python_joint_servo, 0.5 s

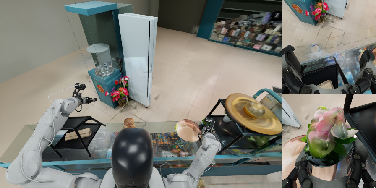R joints -71 -62 135 -108 -60 -13 69, 445 -619 181, 87 -32 -38, -35 -94 -1, 75. L joints 99 36 -121 -86 -35 0 -45, 563 355 432, 80 -19 -57, -24 -97 -1, 120. Camera -67 -43 1105, 70 -1 -71, -2 -100 0
right.servo_j([-1.233, -1.077, 2.362, -1.890, -1.056, -0.233, 1.203])
right.gripper.move(0.075)
left.servo_j([1.719, 0.623, -2.106, -1.504, -0.603, -0.001, -0.785])
left.gripper.move(0.120)

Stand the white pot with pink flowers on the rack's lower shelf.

right.servo_j([-1.143, -0.970, 2.371, -1.800, -1.057, -0.210, 1.245])
right.gripper.move(0.068)
